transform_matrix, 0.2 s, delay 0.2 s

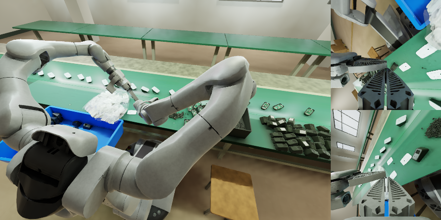R 454 84 159, 57 59 -57, -22 -56 -80, 10. L 480 87 170, -9 -64 -76, 56 60 -57, 2. Camera -82 -273 751, 67 21 -71, 30 -95 1
right matrix: 0.789 -0.217 0.575 0.454 -0.582 -0.563 0.587 0.084 0.196 -0.798 -0.570 0.159; gripper: 0.010
left matrix: -0.825 0.559 -0.086 0.480 0.474 0.600 -0.645 0.087 -0.309 -0.572 -0.759 0.170; gripper: 0.002

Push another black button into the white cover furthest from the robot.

right matrix: 0.787 -0.219 0.576 0.449 -0.585 -0.560 0.586 0.077 0.195 -0.799 -0.569 0.165; gripper: 0.009
left gripper: 0.000
